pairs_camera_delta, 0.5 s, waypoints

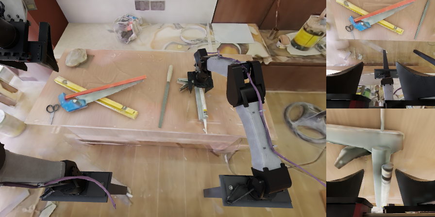R 205 -106 900, 0 27 96, 100 -3 0, 84. L -345 -120 426, 1 4 100, 100 3 -1, 87. Camera 759, -1 -49 -87

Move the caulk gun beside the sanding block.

R: position x=+3 y=+4 z=+1 rotation rx=-0.4 ry=-0.1 rz=+0.2 grip=-3 | L: position x=+0 y=+0 z=+0 grip=-4
